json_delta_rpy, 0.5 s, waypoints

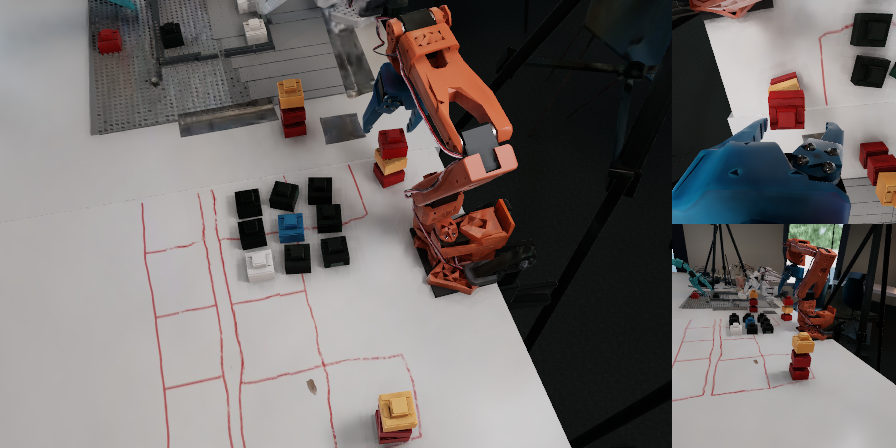R 22 -139 104, -2 0 -100, 99 -16 -2, 45. Camera 214 303 658, -13 -50 -85, -97 25 0

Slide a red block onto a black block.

{"arm": {"position": {"x": 0.1, "y": 1.8, "z": -11.0}, "grip": 0.39}}
